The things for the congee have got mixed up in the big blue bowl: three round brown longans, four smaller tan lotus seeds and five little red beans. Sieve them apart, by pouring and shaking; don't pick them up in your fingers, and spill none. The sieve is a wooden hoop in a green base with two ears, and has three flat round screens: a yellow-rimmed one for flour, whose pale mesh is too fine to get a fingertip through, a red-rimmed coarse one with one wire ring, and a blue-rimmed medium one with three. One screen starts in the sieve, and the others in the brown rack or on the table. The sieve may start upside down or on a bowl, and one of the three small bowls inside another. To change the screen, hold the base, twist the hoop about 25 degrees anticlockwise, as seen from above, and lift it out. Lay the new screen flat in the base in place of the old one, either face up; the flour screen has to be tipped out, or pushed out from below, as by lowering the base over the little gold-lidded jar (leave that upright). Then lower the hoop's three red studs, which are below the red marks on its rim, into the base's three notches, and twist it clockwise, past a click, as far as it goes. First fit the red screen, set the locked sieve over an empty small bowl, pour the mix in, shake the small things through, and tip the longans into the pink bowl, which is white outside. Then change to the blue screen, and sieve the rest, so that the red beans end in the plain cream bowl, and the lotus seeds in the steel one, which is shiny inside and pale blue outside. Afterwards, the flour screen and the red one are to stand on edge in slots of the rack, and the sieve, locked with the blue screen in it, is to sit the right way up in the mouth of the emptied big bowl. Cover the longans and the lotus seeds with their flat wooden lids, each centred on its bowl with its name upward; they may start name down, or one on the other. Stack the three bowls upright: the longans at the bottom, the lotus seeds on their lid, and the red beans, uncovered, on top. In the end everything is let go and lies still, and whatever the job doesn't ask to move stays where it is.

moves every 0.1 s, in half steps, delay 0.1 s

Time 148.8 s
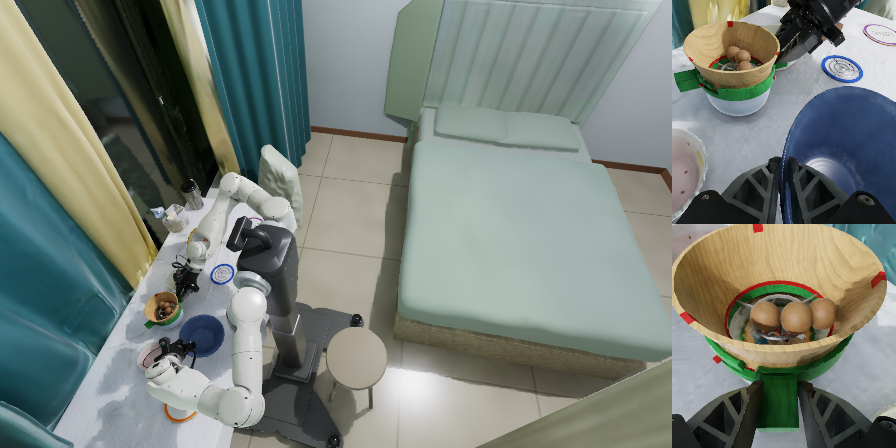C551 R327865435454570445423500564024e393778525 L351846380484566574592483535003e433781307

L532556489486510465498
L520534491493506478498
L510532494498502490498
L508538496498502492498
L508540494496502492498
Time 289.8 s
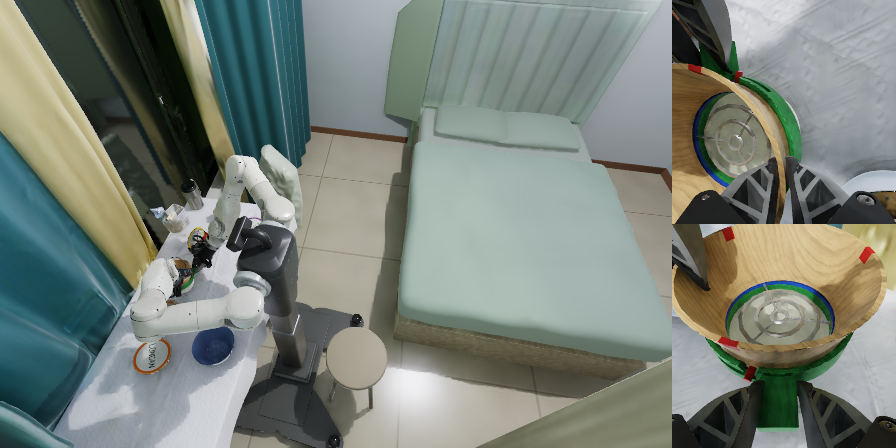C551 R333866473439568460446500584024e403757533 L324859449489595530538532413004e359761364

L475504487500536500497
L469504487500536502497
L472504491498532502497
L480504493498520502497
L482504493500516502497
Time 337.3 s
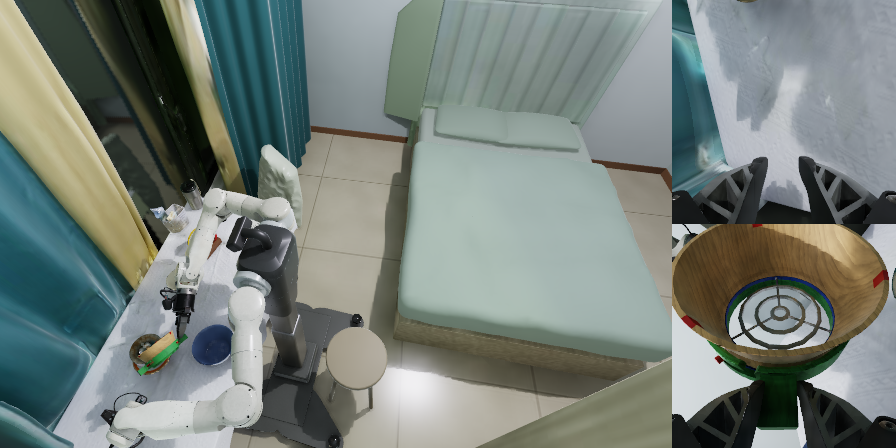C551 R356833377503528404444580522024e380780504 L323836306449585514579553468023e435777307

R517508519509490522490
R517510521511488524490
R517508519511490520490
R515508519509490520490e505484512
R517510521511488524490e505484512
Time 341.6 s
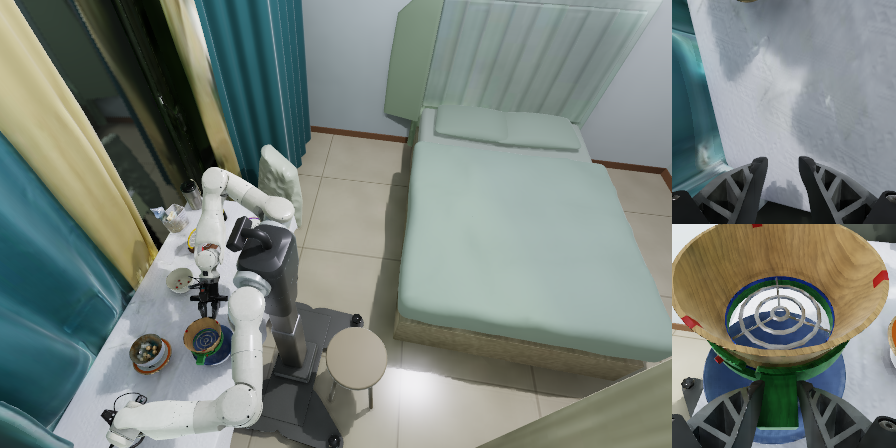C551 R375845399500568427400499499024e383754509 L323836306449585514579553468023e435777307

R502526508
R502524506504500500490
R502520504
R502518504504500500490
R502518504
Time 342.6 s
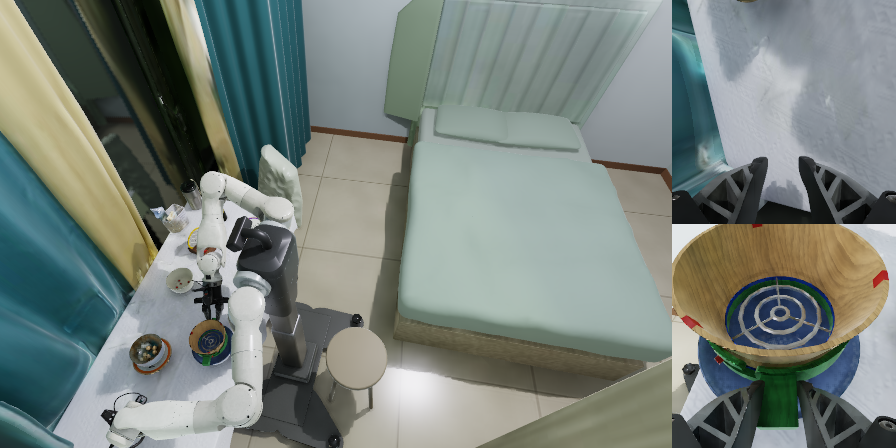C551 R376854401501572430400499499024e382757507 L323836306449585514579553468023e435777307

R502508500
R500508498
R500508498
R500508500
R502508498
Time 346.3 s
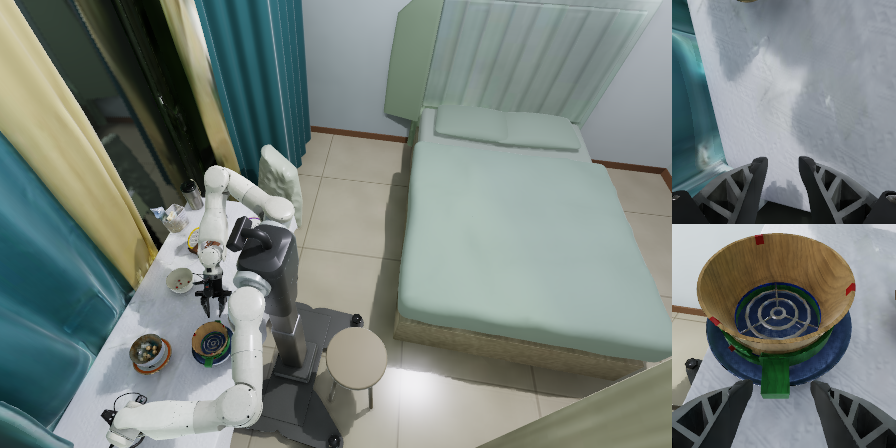C551 R376851409501572430400500499044e385754512 L323836306449585514579553468023e435777307

R498496508
hold
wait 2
R498500504e502500502
R485498513500506500500e509502514
R467494526500516500500e517508529
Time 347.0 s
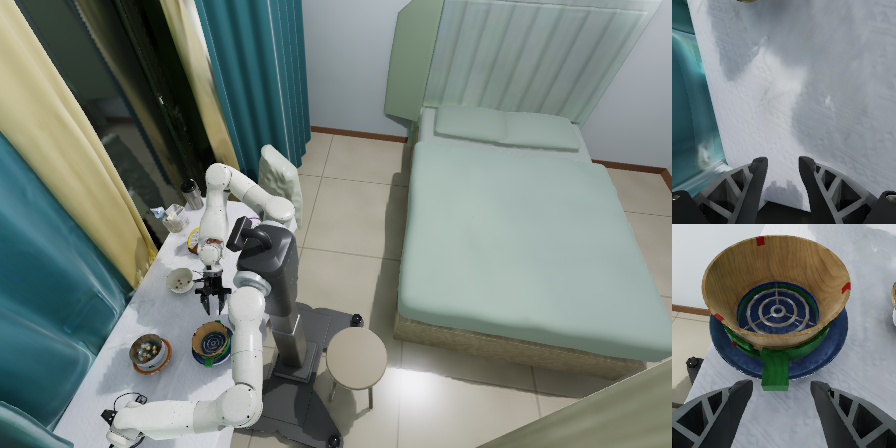C551 R375850411500572431400500499044e388753515 L323836306449585514579553468023e435777307

R450492538500524500500e528516545
R440490551498530500500e539522556
R431492567498536500500e551528564
R428494587498540498500e563532569
R427498607498544498500e577534573
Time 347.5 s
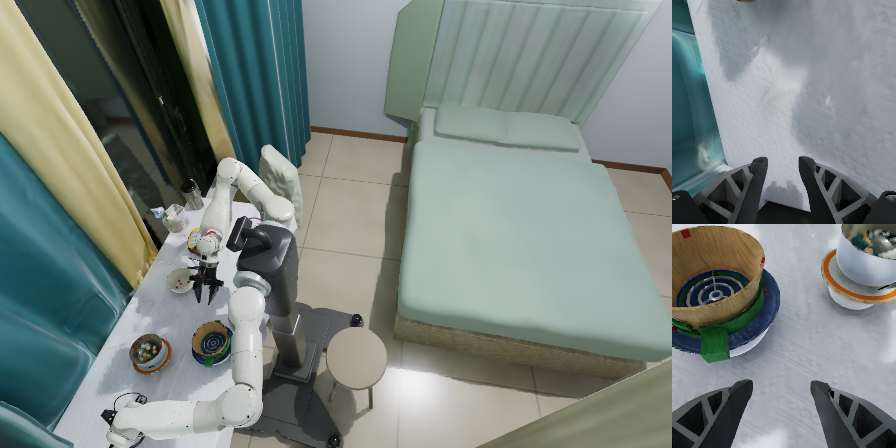C551 R361849425483572432403500524044e397758527 L323836306449585514579553468023e435777307

R430502627500550498500e591536570
R441508647502554496500e603536565
R455514662502556492500e613536557
R474520675504558490500e622536546
R495524686504558490500e632532536
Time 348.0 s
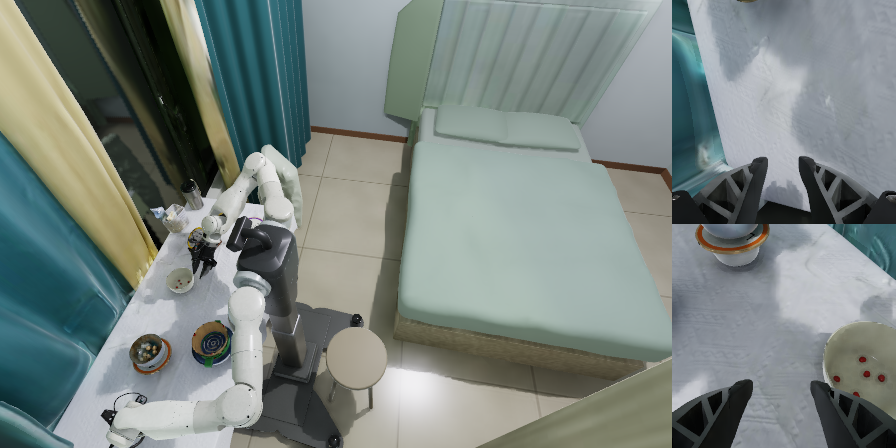C551 R346851461458574447424503564044e422766543 L323836306449585514579553468023e435777307

R519528689504558490500e635528522
R541532692507558488500e636524508
R563532687507558484500e632520494
R580530677505554484500e627512482
R598528664507552484500e621508472
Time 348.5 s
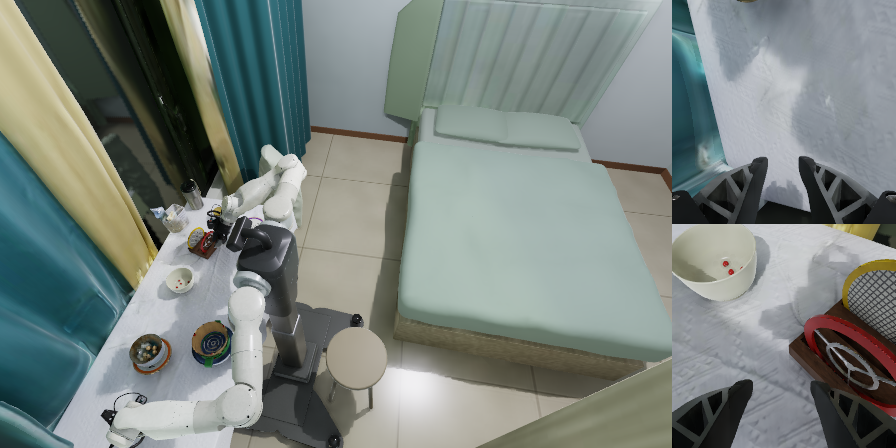C551 R355858509448582476466505594044e456773547 L323836306449585514579553468023e435777307

R607526645507548484500e611506465
R610520623505544486500e596502462
R607516605503540486500e584498460
R598512586503534486500e568496463
R581508566504526490500e553496468
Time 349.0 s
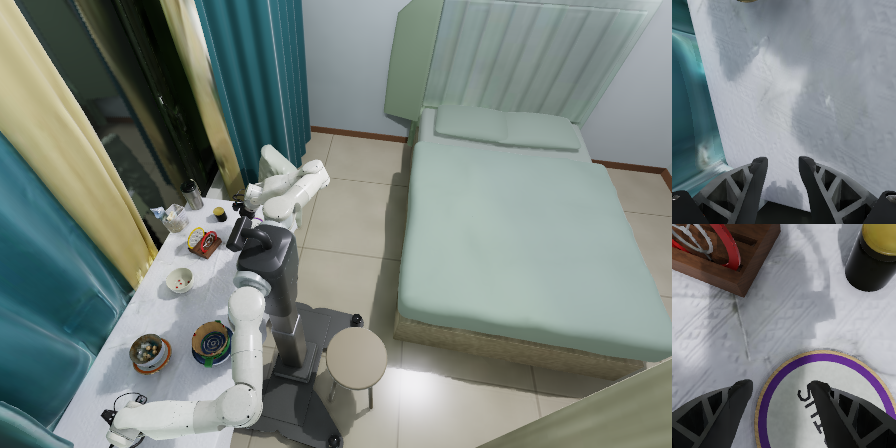C551 R382864542455589500505502600044e481773538 L323836306449585514579553468023e435777307

R562506545504518494500e539496474
R539502526502512496500e523498483
R517500511e508500494
hold
hold
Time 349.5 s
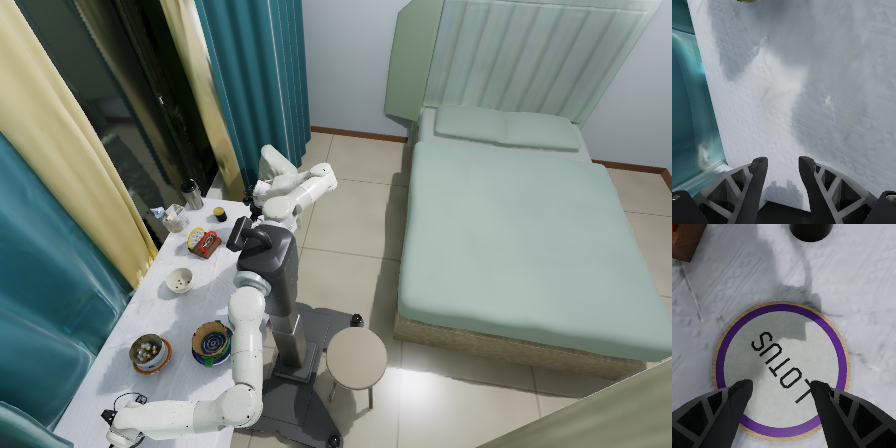C551 R393865550460591507517500599044e488773534 L323836306449585514579553468023e435777307

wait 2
R490504502
R478510503500500498500
R472514503
R472514503500498498500
R472514505e461494524
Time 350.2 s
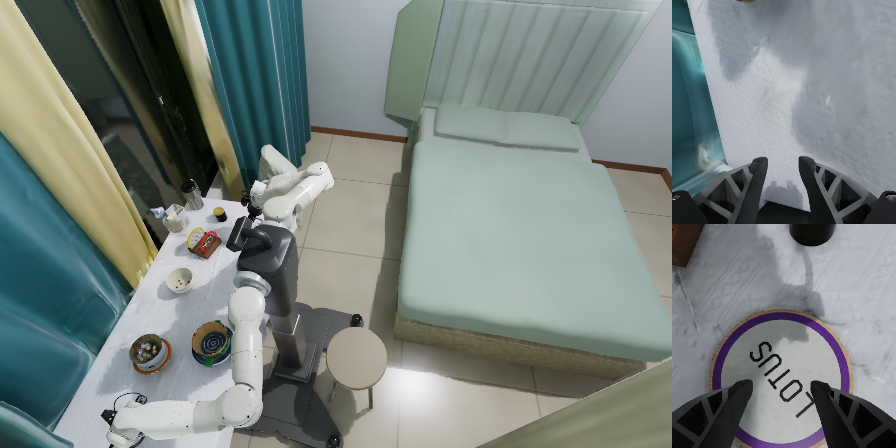C551 R389867551461592507517500599044e484774536 L323836306449585514579553468023e435777307

R472514503500500498500e459494524
R480512505
R480512503
R476514505500500498500
R472514503
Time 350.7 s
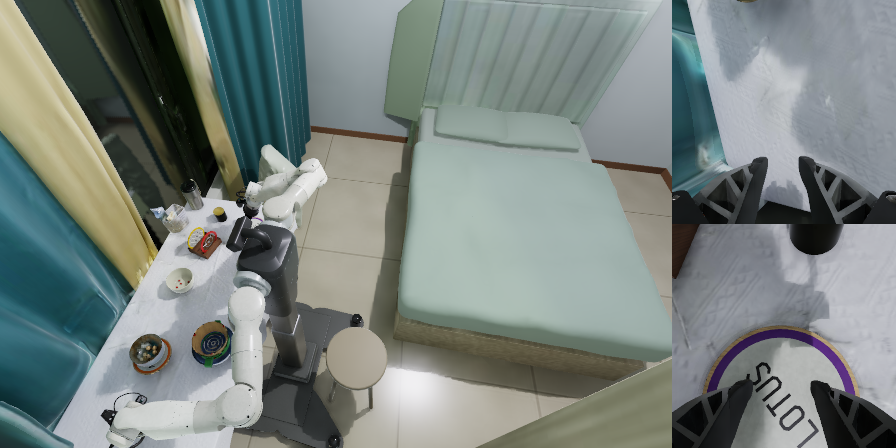C551 R383870552462592506517500599044e476773541 L323836306449585514579553468023e435777307

R470514505500500498500
R472514505
R472514505500498498500
R480510505
R478510503
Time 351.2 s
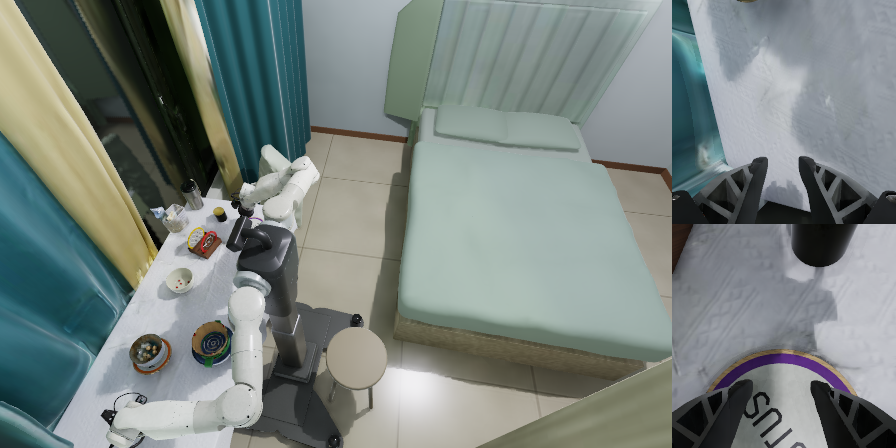C551 R377873553464593506516500599044e467773544 L323836306449585514579553468023e435777307

R476512503500500498500
R474512503
R478512505
R480510505500500498500
R484510503
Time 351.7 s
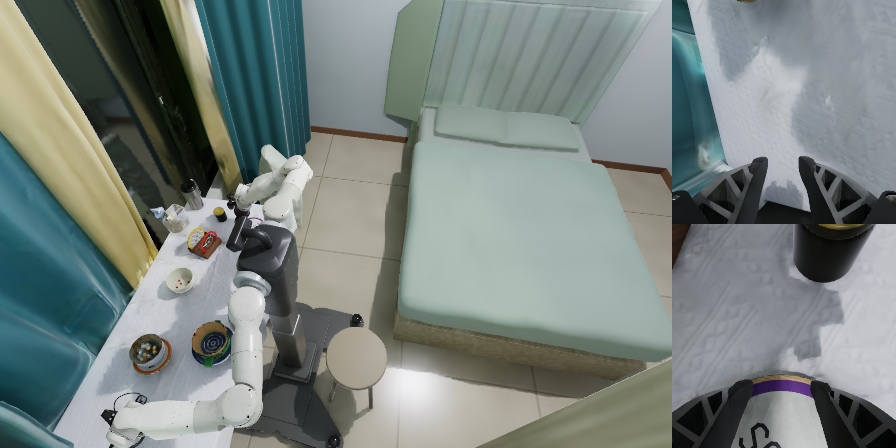C551 R371876554465593506516500599044e459773546 L323836306449585514579553468023e435777307

R484510503
R488510503
R488508503
R490508500500500498500
R494508500
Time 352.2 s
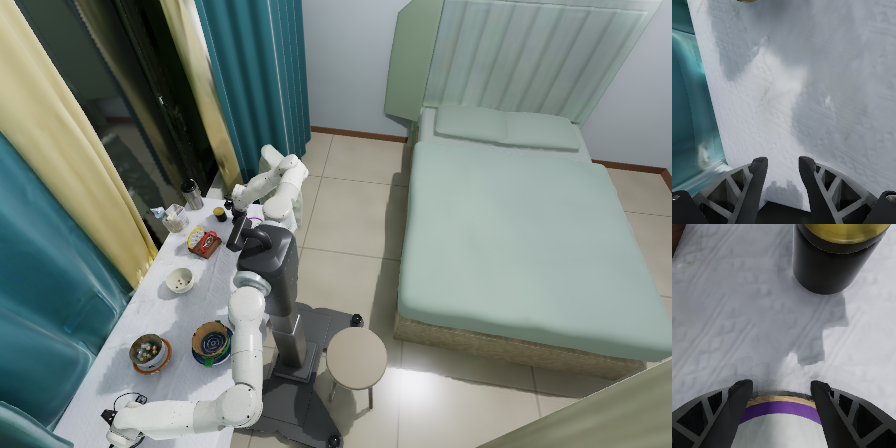C551 R368878554465594506516500599044e454773547 L323836306449585514579553468023e435777307

R500510500
R502512500
R502512500
R500510500
R500510498
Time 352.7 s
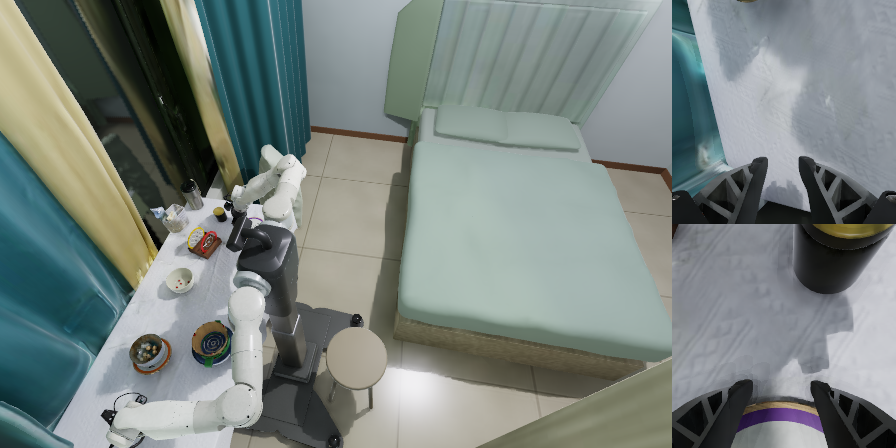C551 R367880555466594506517500599044e452773547 L323836306449585514579553468023e435777307

R500510498
R502510500
R502508500
R500508498
R500510498
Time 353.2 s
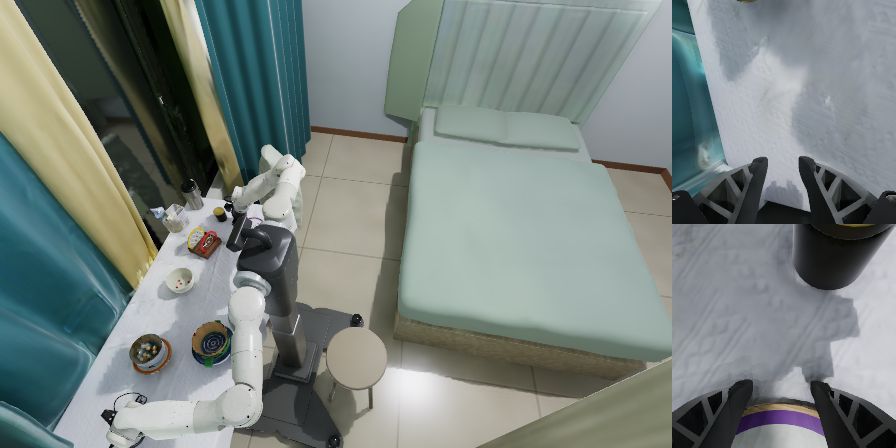C551 R367881555466594506517500599044e451773548 L323836306449585514579553468023e435777307

R502508498
R502508500
R500510498
R500508498
R502506498
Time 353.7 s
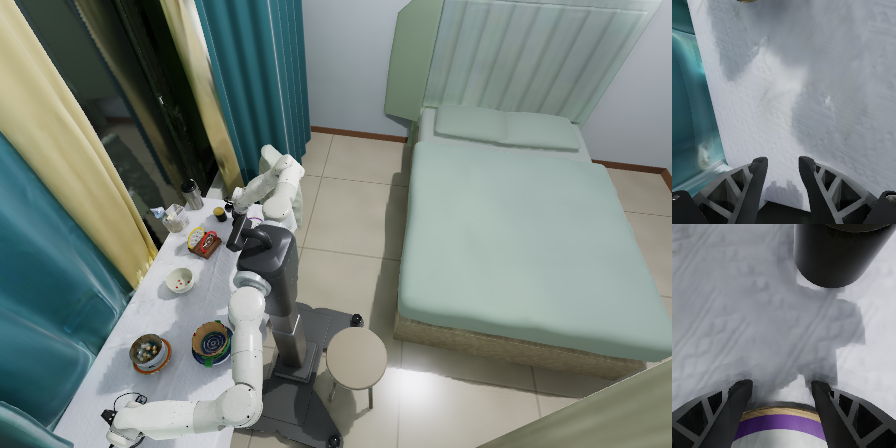C551 R367883555465594506517500599044e450773548 L323836306449585514579553468023e435777307

R504506500
R504506498
R506506498
R506506498
R506506498
R506506498
R506506498
R506506498
R506506498
R506506498
R506506498
R506506498
R510502498
R514500497
R518500497
R518500497
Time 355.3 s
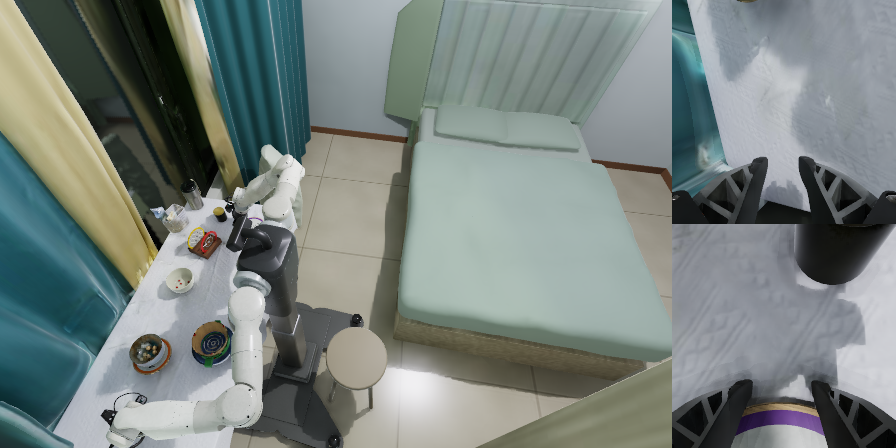C551 R368883554466594506517500599044e451773548 L323836306449585514579553468023e435777307

R518500495
R518500495
R520500495
R520502497
R520502497
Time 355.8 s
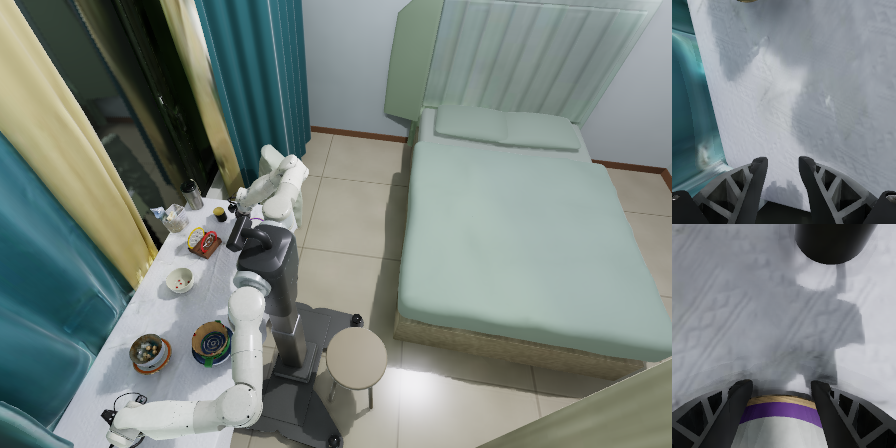C551 R372882554466594506517500599044e455773547 L323836306449585514579553468023e435777307

R520502495
R526502493
R530504493
R522504495
R524504495
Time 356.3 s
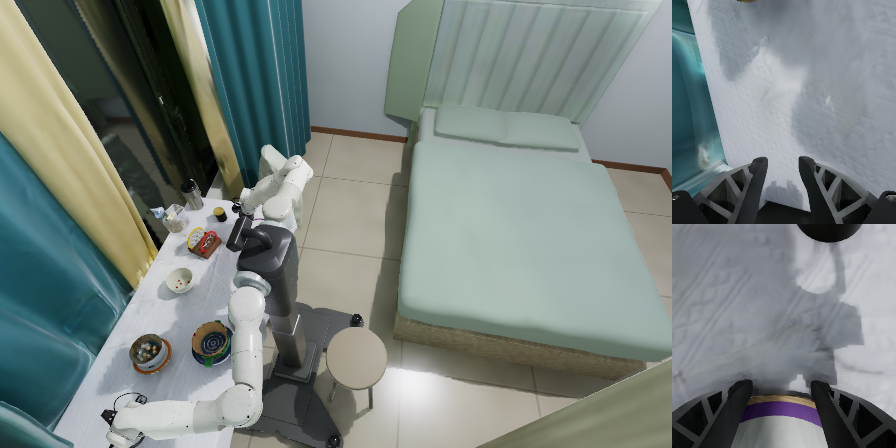C551 R377882553465594506517500599044e460773546 L323836306449585514579553468023e435777307

R528502495
R522502495
R522502493
R528502493
R522502495
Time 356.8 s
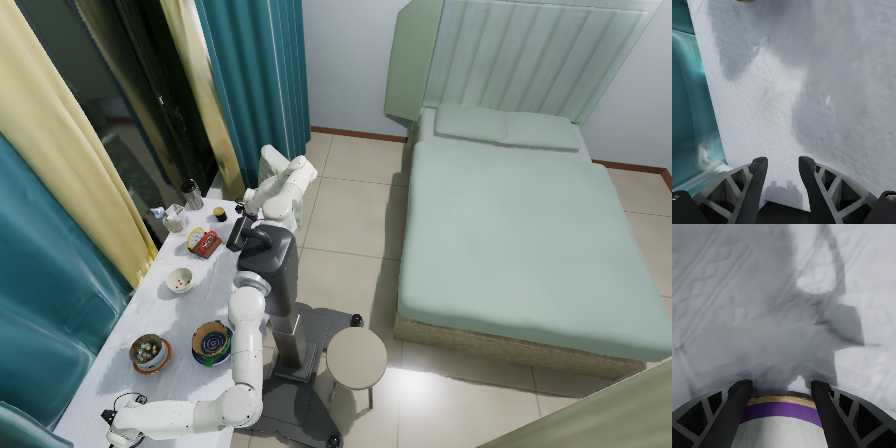C551 R382882552466594506517500599044e465773545 L323836306449585514579553468023e435777307

R520502495
R526502495
R520502495
R520502495
R524500493
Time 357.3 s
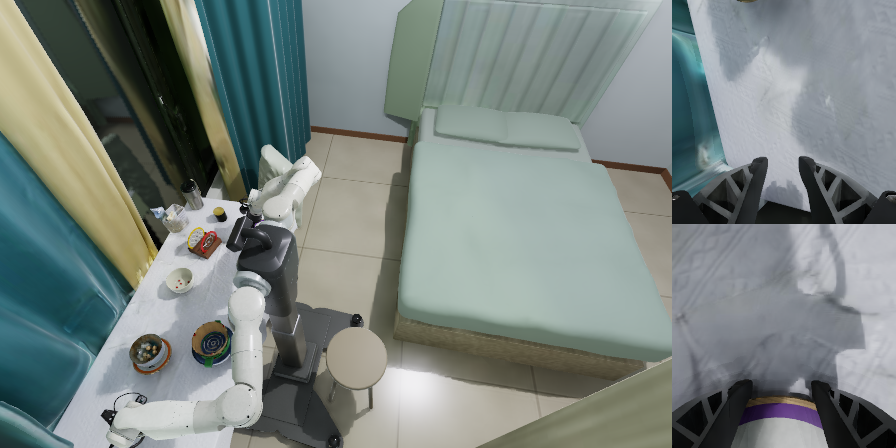C551 R387883551466594506517500599044e470773543 L323836306449585514579553468023e435777307

R522502495
R518500495
R520500495
R520502495
R518502495
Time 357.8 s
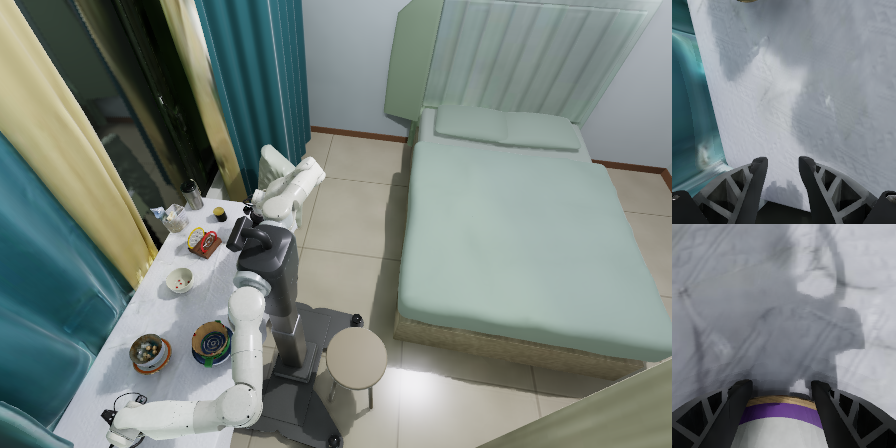C551 R392883550466594506517500599044e474772542 L323836306449585514579553468023e435777307

R518500495
R518500495
R514500495
R514502497
R512502497
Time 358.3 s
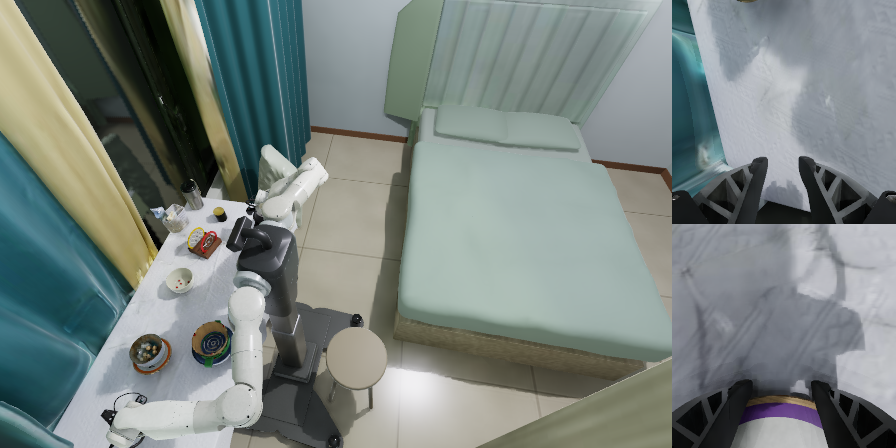C551 R396883550466594506517500599044e477771540 L323836306449585514579553468023e435777307

R512502497
R512500495
R512500495
R510500498
R506500498
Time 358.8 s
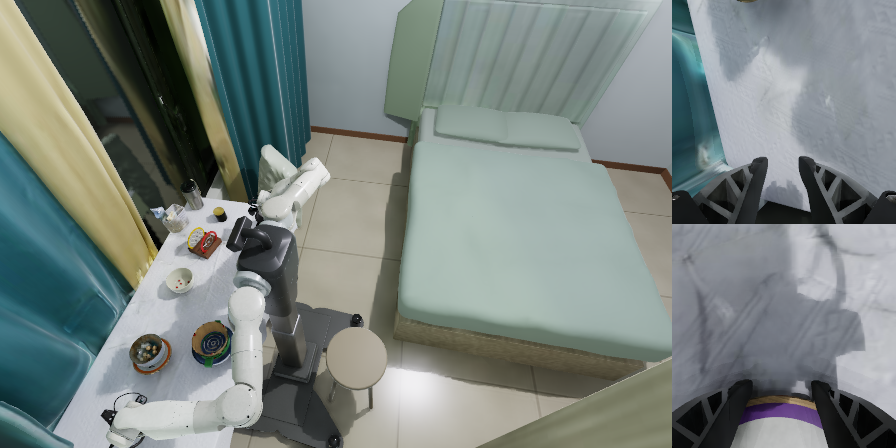C551 R399883549466594506517500599044e479771539 L323836306449585514579553468023e435777307

R506502498
R508502498
R508500498
R510502498
R510502498
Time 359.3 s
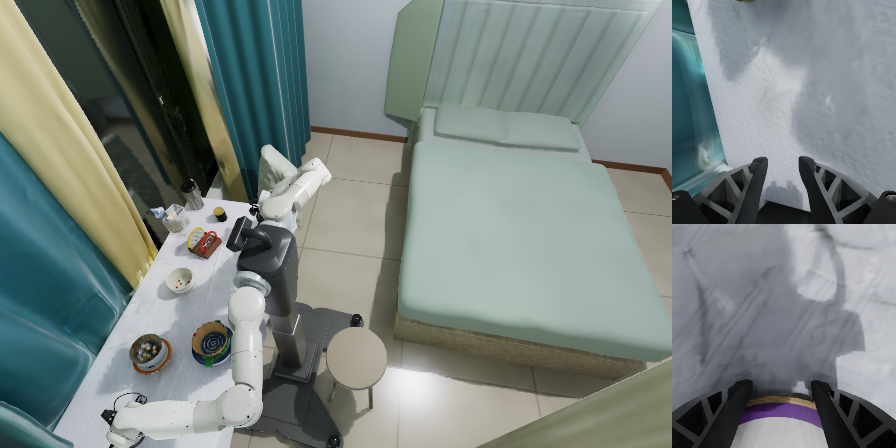C551 R400883549466594506517500599044e480771538 L323836306449585514579553468023e435777307

R510500498
R510500498
R508502498
R506502498
R504500498
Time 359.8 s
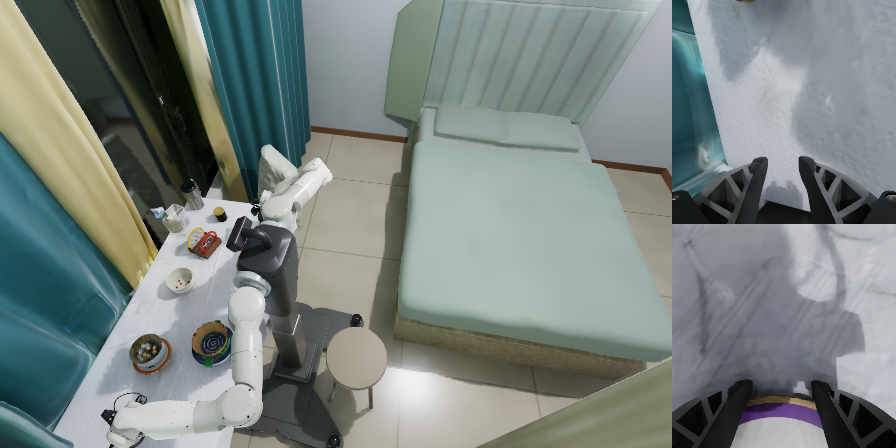C551 R402883549466594506517500599044e482770538 L323836306449585514579553468023e435777307

R504502498
R502502498
hold
R498490498
R494478498
R490470500
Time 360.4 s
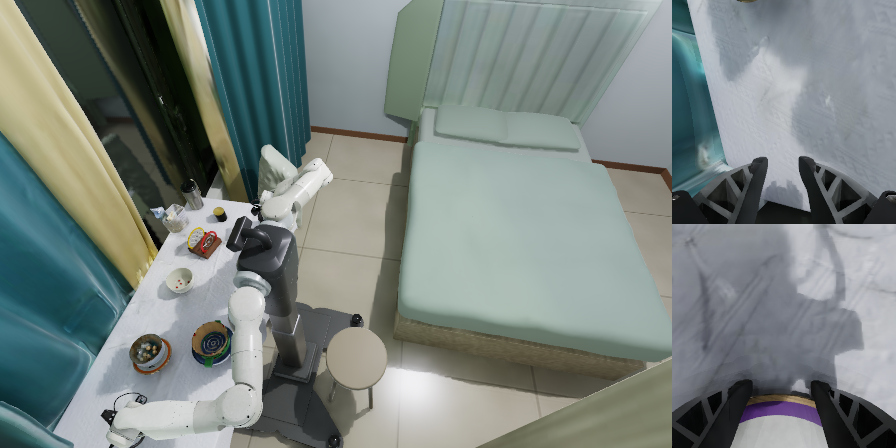C551 R402882549466594506516500599044e483770537 L323836306449585514579553468023e435777307

R488472501
R502476498506494502500
R514480493512488501500
R524484489514486501500
R520484491514488503500
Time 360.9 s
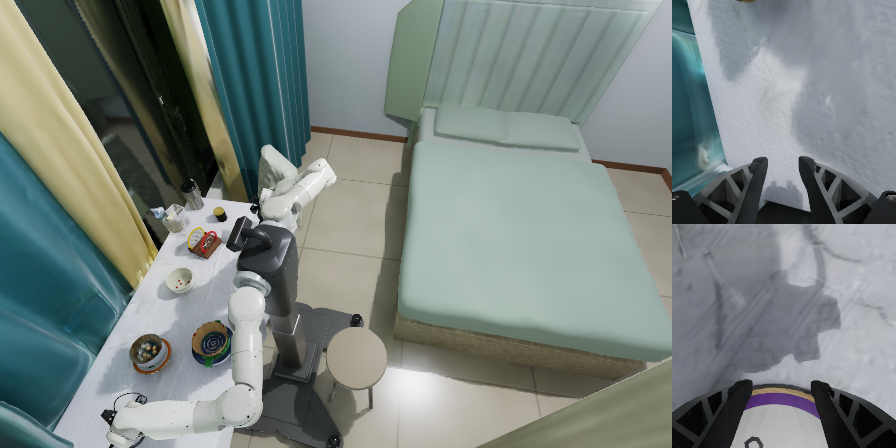C551 R403876548465593509511494599044e487768534 L323836306449585514579553468023e435777307

R522488491516488503500
R524490489516484503500
R527492485516484501500
R522496489512490501500
R521498487512488501500
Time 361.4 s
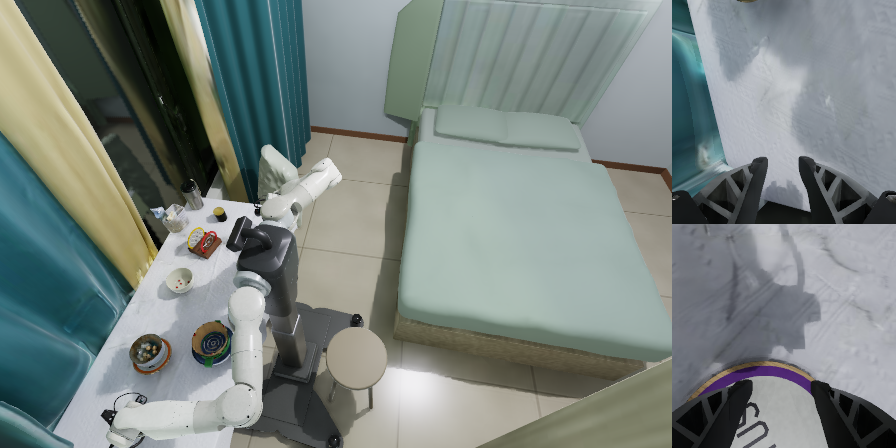C551 R409873546461590519499479598044e492763530 L323836306449585514579553468023e435777307

R526498489516486501500
R531500485516484501500
R521500487510490502500
R524502489510490502500
R524500489516486503500
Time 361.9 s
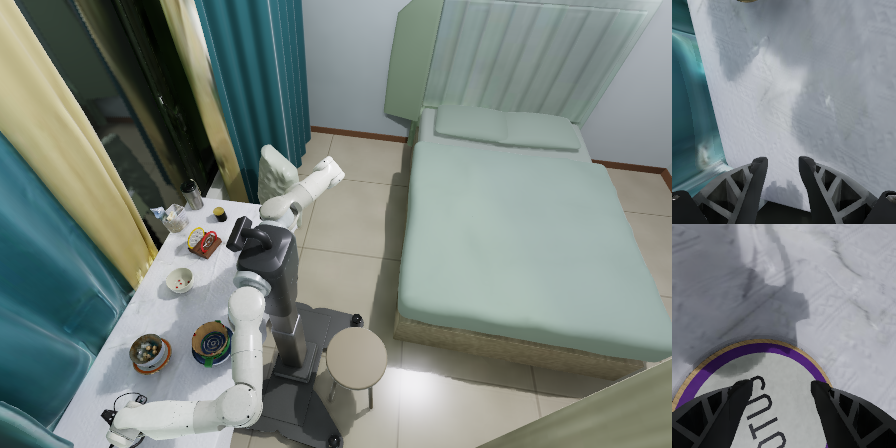C551 R414872544457586525488467594044e495758527 L323836306449585514579553468023e435777307

R533502486516484501500
R523502487510490500500
R524504489510490500500
R524502489516486501500
R531504487516484501500
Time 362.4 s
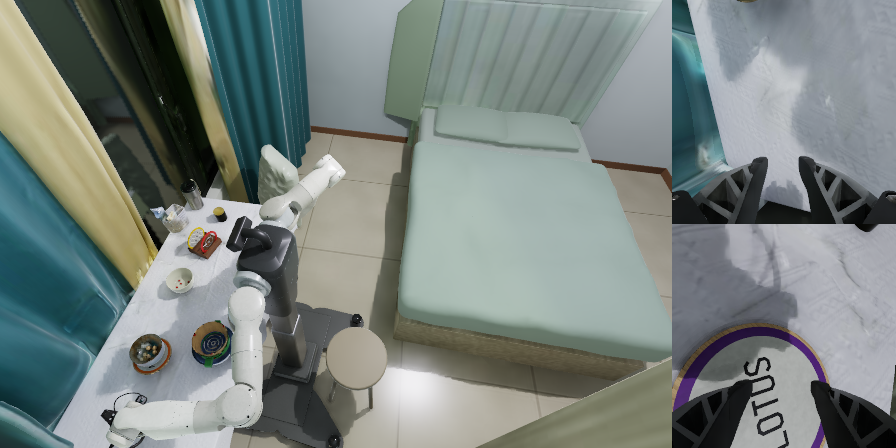C551 R419872543451581531478454586044e495755525 L323836306449585514579553468023e435777307

R523502487510490502500
R526502491510490502500
R526500491516486501500
R534504488518484501500
R522506489510490500500
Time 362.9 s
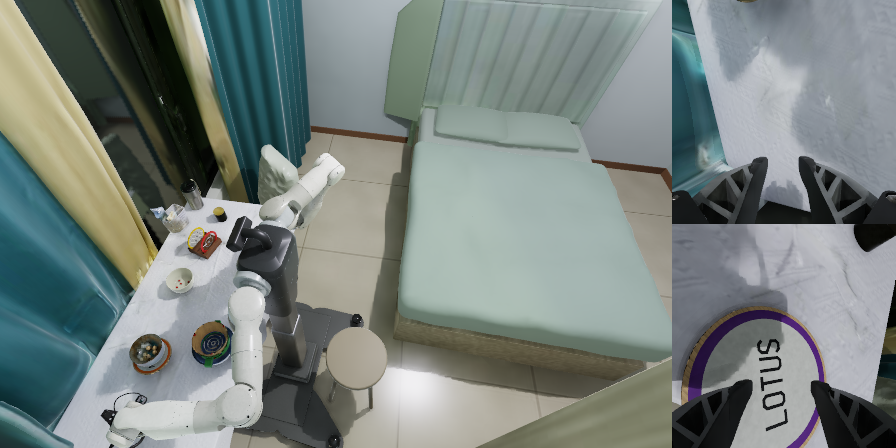C551 R425871540445575536469441575044e494753525 L323836306449585514579553468023e435777307

R524506491510490500500
R524502491516486501500
R533506486516484501500
R524506489510490500500
R524506491510490500500
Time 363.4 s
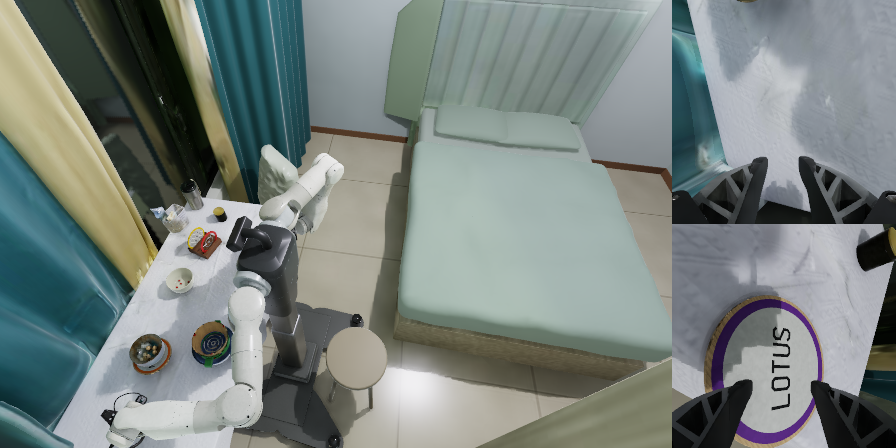C551 R431871538440570539462432563044e493753526 L323836306449585514579553468023e435777307

R522504491516486503500
R528508489518484501500
R520506491512488501500
R518508493510490502500
R518508493510490502500
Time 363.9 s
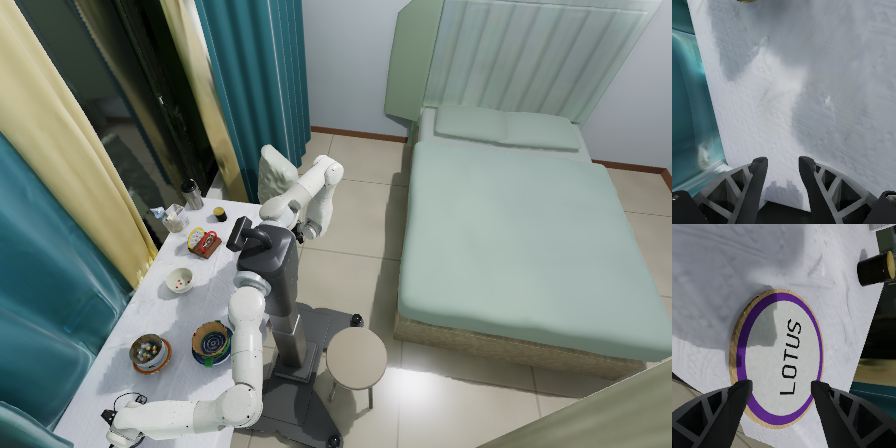C551 R436872536434563540458424550044e493756528 L323836306449585514579553468023e435777307

R518510491510490500500
R516508493510490502500
R514508493510492502500
R512506495508494500500
R506506496506494502500
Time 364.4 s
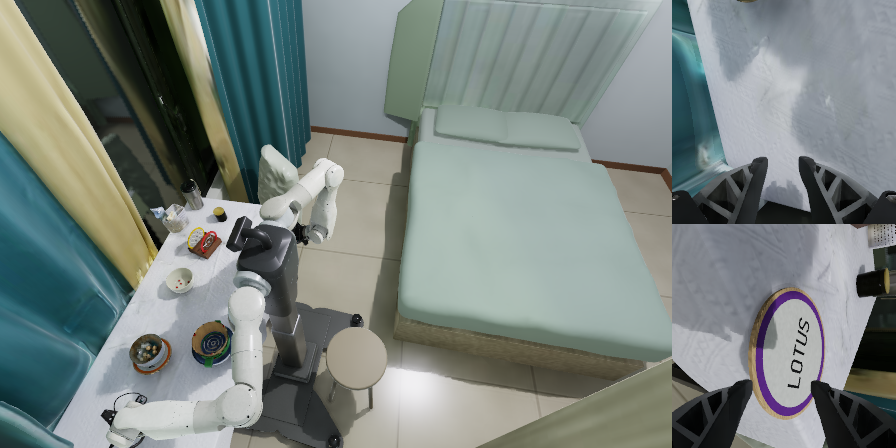C551 R440873535430559540455420539044e494760528 L323836306449585514579553468023e435777307

R506508498506494502500
R506510498504494500500
R506508496504496500500
R506506498504496502500
R504506498504496502500
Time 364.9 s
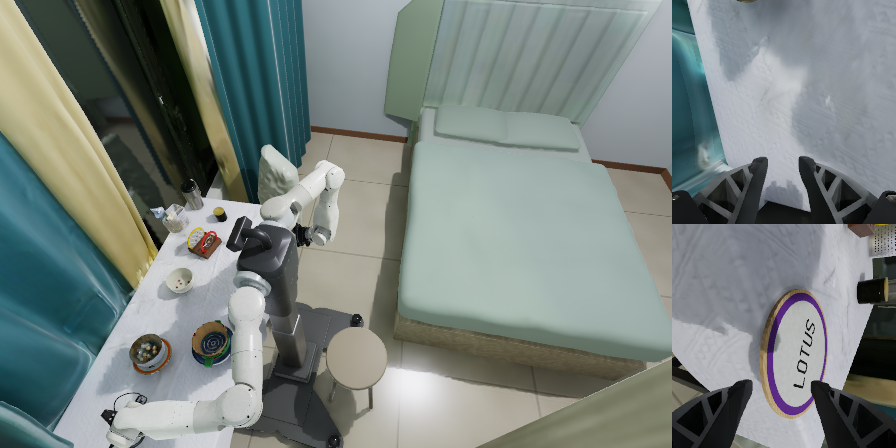C551 R441875534428557540454418534044e494763528 L323836306449585514579553468023e435777307

R506506498504496500500
R504504498
R506506500504498500500
R504506500506496502500
R506506498
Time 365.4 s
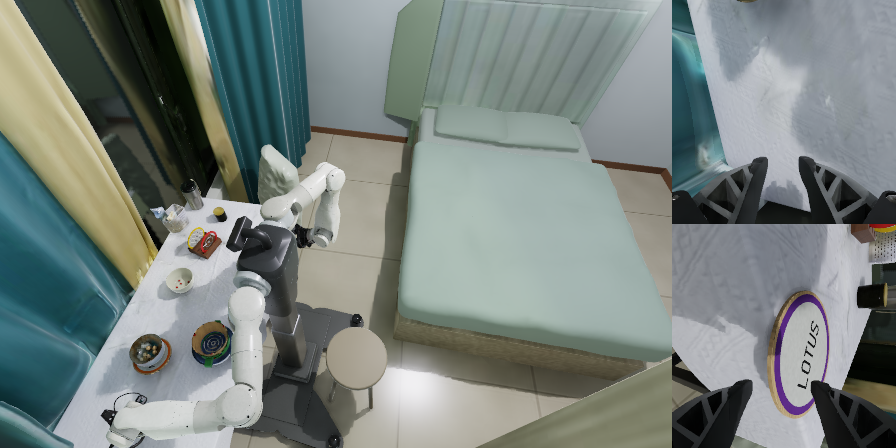C551 R443876533426555539453417530044e495765527 L323836306449585514579553468023e435777307

R506504498504498500500
R506504498504496500500
R504506498
R504506500504498502500
hold
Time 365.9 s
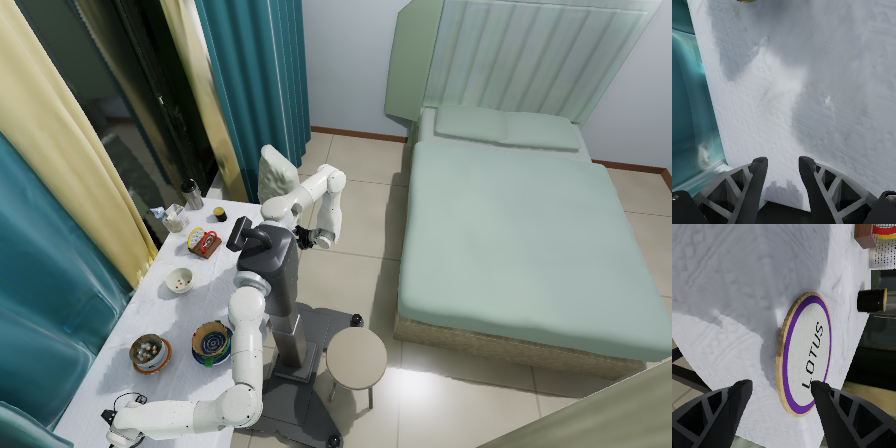C551 R444877533425554539453416526044e496767526 L323836306449585514579553468023e435777307

hold
hold
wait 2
R498504502507498514500
R494508504513498527500
R494516506515502531500
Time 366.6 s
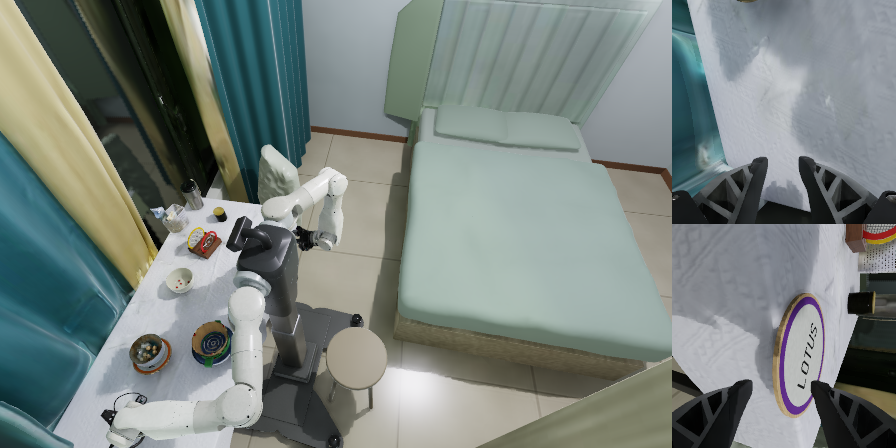C551 R444878533421546540459411521044e498772523 L323836306449585514579553468023e435777307

R492516506518502533500
R492514506518500533500
R492514508517500531500
R492514508517502531500e507590430
R492516508515502531500e499592424
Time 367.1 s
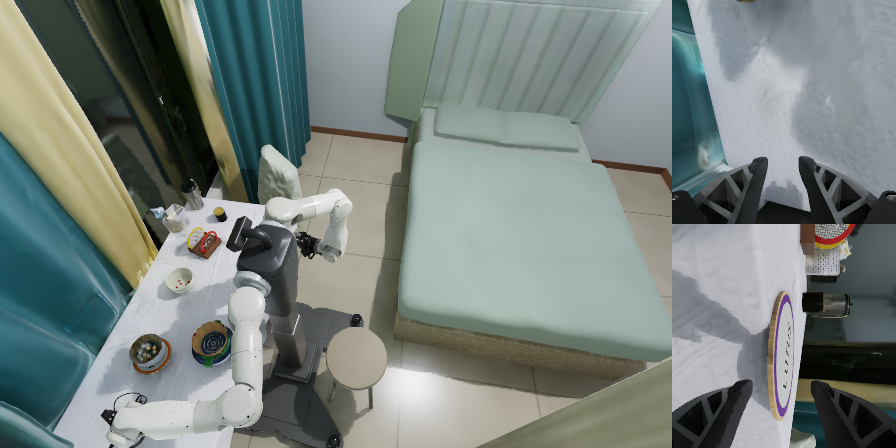C551 R442880534412515545487401507044e504792511 L323836306449585514579553468023e435777307

R497510512511502520500
R493504514504502506500
R492500510
R490498508e507504476
R488498509e509506472
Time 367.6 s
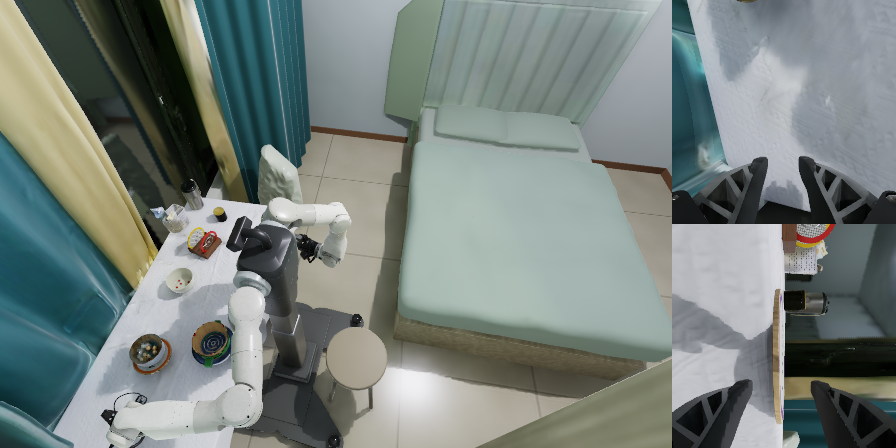C551 R441882535411503546498400501044e503803502 L323836306449585514579553468023e435777307

R494496510
R492496508
R492498504
R492498506e503506480
R492498506e505506476
